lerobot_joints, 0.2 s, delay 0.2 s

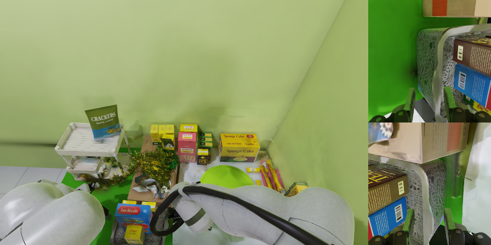R joints 3 2 50 -152 95 160 -37, 272 124 102, -1 58 -82, 1 -82 -58, 43. L joints -7 -4 55 -151 -21 121 65, 264 426 112, -1 -54 -84, 0 -84 54, 41. Camera -44 60 1073, 70 1 -71, 3 -100 1
{"right_j1.pos": 2.6, "right_j2.pos": 1.8, "right_j3.pos": 49.5, "right_j4.pos": -152.1, "right_j5.pos": 94.6, "right_j6.pos": 159.7, "right_j7.pos": -36.7, "right_grip.pos": 47, "left_j1.pos": -7.2, "left_j2.pos": -3.8, "left_j3.pos": 55.3, "left_j4.pos": -150.7, "left_j5.pos": -21.2, "left_j6.pos": 121.3, "left_j7.pos": 64.9, "left_grip.pos": 46}

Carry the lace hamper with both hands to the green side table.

{"right_j1.pos": 2.8, "right_j2.pos": -31.4, "right_j3.pos": 47.0, "right_j4.pos": -157.2, "right_j5.pos": 59.6, "right_j6.pos": 137.1, "right_j7.pos": 8.6, "right_grip.pos": 100, "left_j1.pos": 3.2, "left_j2.pos": -26.5, "left_j3.pos": 42.3, "left_j4.pos": -150.7, "left_j5.pos": 1.3, "left_j6.pos": 115.1, "left_j7.pos": 43.8, "left_grip.pos": 100}
